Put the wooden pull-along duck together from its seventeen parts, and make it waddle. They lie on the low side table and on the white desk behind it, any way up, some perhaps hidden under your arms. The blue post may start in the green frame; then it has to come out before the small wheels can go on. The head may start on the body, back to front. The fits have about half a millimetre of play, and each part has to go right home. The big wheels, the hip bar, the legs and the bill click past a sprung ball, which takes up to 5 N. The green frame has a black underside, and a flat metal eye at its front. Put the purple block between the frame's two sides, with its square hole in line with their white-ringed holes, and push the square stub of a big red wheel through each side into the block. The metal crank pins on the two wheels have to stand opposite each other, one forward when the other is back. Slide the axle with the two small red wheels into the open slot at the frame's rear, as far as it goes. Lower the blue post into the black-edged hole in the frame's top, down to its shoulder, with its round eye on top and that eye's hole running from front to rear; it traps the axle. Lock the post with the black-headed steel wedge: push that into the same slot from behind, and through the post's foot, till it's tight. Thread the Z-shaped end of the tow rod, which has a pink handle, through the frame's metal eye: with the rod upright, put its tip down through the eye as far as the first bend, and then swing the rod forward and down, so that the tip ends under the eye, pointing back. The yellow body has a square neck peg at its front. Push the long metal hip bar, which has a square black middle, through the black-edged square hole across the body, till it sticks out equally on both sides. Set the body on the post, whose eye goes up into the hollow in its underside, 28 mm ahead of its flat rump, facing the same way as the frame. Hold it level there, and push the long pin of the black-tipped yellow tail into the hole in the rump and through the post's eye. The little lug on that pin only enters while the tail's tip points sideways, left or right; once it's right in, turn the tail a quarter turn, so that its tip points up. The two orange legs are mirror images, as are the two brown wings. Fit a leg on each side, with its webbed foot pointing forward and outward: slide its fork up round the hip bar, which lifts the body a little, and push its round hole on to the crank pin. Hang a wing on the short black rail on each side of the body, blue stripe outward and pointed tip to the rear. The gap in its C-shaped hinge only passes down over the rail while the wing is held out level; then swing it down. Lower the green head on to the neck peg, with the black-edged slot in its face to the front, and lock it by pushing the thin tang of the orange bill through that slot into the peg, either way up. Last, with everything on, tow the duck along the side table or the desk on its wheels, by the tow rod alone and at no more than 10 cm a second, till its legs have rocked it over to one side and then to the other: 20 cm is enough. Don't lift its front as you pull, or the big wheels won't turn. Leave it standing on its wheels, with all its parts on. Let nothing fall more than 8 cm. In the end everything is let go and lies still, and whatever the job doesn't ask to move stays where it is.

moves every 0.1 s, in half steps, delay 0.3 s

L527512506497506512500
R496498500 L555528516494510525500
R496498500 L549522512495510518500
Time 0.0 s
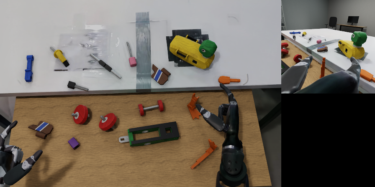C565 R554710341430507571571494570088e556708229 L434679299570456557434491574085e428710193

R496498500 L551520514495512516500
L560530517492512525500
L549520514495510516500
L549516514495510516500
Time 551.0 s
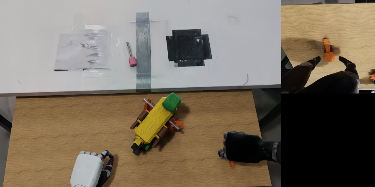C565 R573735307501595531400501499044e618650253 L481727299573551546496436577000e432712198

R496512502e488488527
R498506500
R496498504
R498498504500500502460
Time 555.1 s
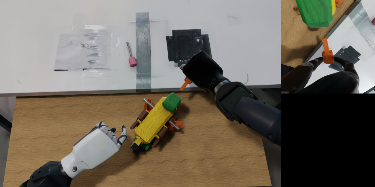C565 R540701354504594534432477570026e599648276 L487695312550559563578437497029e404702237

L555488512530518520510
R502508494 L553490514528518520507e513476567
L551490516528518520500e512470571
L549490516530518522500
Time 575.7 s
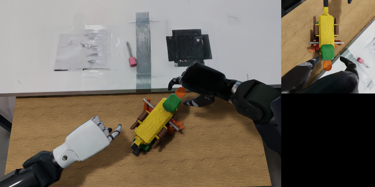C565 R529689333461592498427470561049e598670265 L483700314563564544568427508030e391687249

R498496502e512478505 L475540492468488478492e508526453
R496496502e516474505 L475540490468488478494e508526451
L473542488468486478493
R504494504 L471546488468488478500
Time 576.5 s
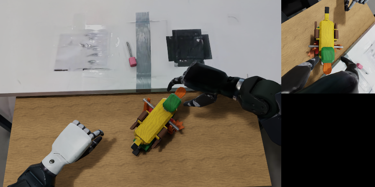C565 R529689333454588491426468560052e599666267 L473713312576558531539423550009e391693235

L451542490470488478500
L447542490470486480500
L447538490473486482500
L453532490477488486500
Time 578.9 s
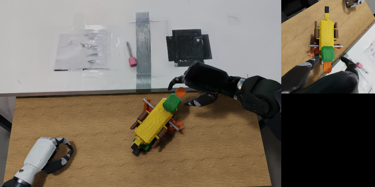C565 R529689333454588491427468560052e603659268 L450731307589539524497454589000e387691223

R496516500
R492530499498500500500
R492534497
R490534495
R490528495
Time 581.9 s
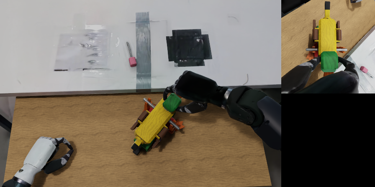C565 R525698331458591495426469559037e602660268 L450731307589539524496454589000e386691223

R491494489508498493490
R487490489510496493490
R489494491508496495490
R496496494
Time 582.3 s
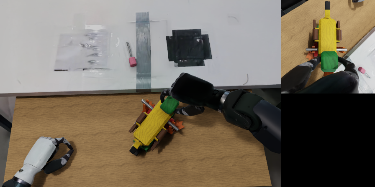C565 R523697329462592499424469557037e603658268 L450731307589539524496454589000e386691223

R498500496
hold
hold
R498500496
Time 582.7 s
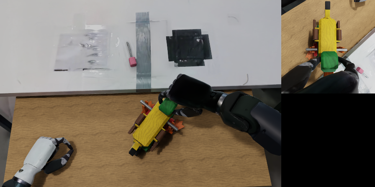C565 R522696328464593502422469555037e603657268 L450731307589539524496454589000e386691223

hold
hold
hold
hold
R504500496498510500490
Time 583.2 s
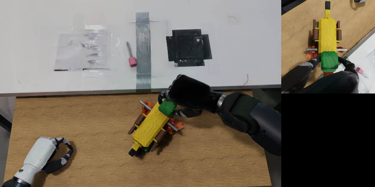C565 R522696327464593502422469554037e604657268 L450731307589539524496454589000e386691223

R505500492498520500490
R505498488500522500490
R503496486500522502490
R505498486500522502490
R505498486500522500490
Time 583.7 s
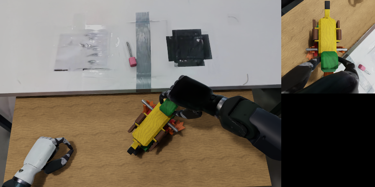C565 R522696327465593505427469561037e605658267 L450731307589539524496454589000e386691223

R503498484500522500490
R499498484500522502490e490544479
R495500482500520502490e471584464
R490500481498522506490
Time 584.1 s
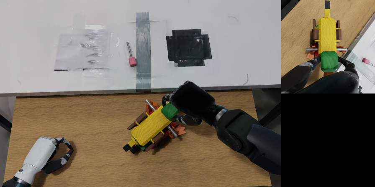C565 R524696325466594510438470572037e605662263 L450731307589539524496454589000e386691223

R484502473497522508490
R480502473497522510490
R474502472495522510490e398610452
R470502470495522508490e390596456
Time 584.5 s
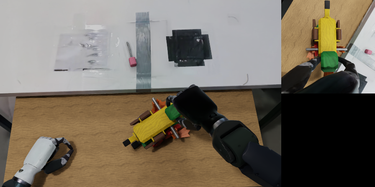C565 R525695323472594518449470580037e600675257 L450731307589539524496454589000e386691223

R460500469497520510490
R456502469497518508490
R454502471497514508490e402550471
R450500474497510508490e404542473
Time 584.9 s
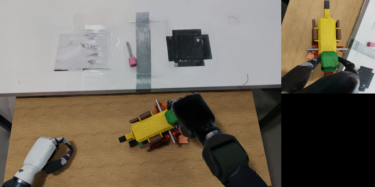C565 R524696320475594522464469588037e583693249 L450731307589539524496454589000e386691223

R446498478498504506490
R444498482
R449498486e427518484
R451500488e418518478
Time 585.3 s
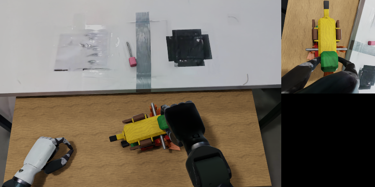C565 R518696316475594525475469592037e567702245 L450731307589539524496454589000e386691223

R451500488
R451502488
R453500488e426508476
R451500486e417506470
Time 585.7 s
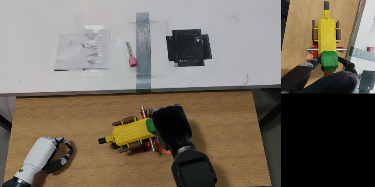C565 R510696314475594525475469592037e555705242 L450731307589539524496454589000e386691223

R449500486496496506490
R455502487
R469500492e457500483
R482502495500498504490e466502481
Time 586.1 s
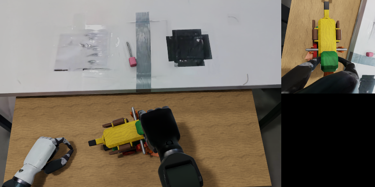C565 R503696312475594525475469592037e543706239 L450731307589539524496454589000e386691223

R488504497499500510490
R500508498497500510490
R504508500497498510490
R508508501497498510490
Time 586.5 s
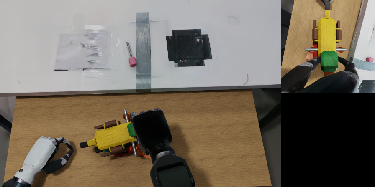C565 R499696311473593524475469592037e537706236 L450731307589539524496454589000e386691223

R514508503497500510490
R512506503499502508490
R510506503499502508490
R510506503497500510490
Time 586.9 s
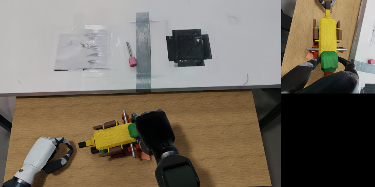C565 R499697311466592522476469592037e538707234 L450731307589539524496454589000e386691223

R510506503499500508490
R506502504
hold
hold
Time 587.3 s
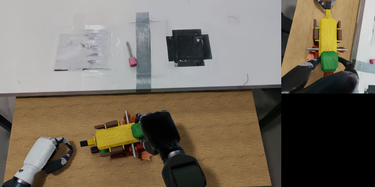C565 R501698312461590521478469593037e540707233 L450731307589539524496454589000e386691223

hold
hold
hold
L522506502502498500500
L542512501502494500500
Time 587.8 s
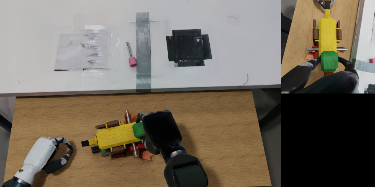C565 R502699312461589521479469593037e541707233 L450731307589539524496454589000e387691223

L558514500502494498500
L560510497
L542506499500498496500
L532502504
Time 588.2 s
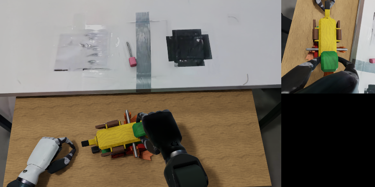C565 R502699312460589521479469593037e541707233 L453733308587540527494453588000e389693223

L528502504
L526500504
L522498504
L516498503
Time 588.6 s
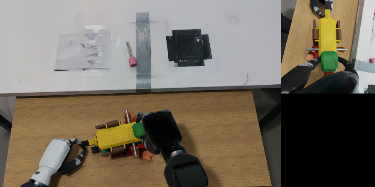C565 R502699312460589521479469593037e541707233 L460734308587539528492453588000e394697223

L514498501
L514500501
L514500501
L516500503
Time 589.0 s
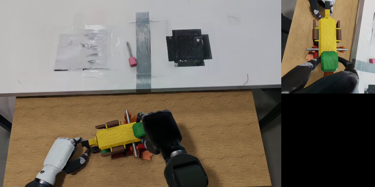C565 R502699312460589521479469593037e541707233 L462734309588539529492453588000e396699224

L516500503
L518500501
L516498499
L514498497
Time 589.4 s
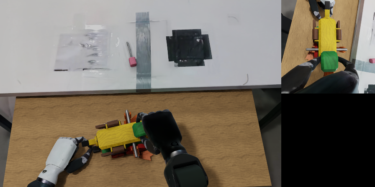C565 R502699312460589521479469593037e541707233 L464734310587539529491453588000e397700225

L512498497
L512498497
L512498497
L510498497
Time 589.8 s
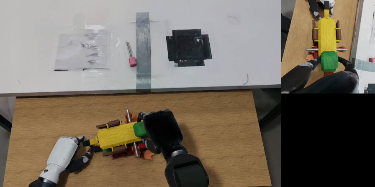C565 R503699312460589521479469593037e541707233 L464735310587539530491453588000e397700225

L508500497
L506500498
L504500498
L504500498
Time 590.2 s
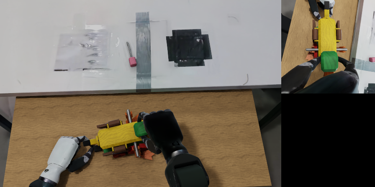C565 R503699312461589522479469593037e541707233 L465735310587539530491453588000e398700225

L504500498
hold
hold
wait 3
L502498500
